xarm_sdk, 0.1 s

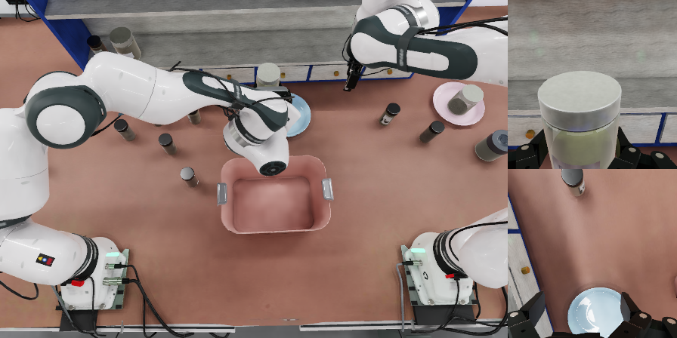R 497 -260 244, 0 -1 -100, -97 24 0, 86. L 521 -20 186, 95 0 -31, -1 -100 -2, 70. Camera -88 27 1045, 35 0 -94, -1 -100 -1
right.set_servo_cartesian([497.5, -259.5, 243.7, -179.9, -0.5, -103.9])
right.set_gripper_position(820)
left.set_servo_cartesian([520.6, -19.5, 185.7, -176.5, -71.7, -3.7])
left.set_gripper_position(673)

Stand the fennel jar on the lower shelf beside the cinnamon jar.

right.set_servo_cartesian([491.3, -301.9, 239.7, -179.5, 0.1, -98.4])
right.set_gripper_position(823)
left.set_servo_cartesian([522.0, 42.5, 186.7, -179.9, -70.8, 1.1])
left.set_gripper_position(289)
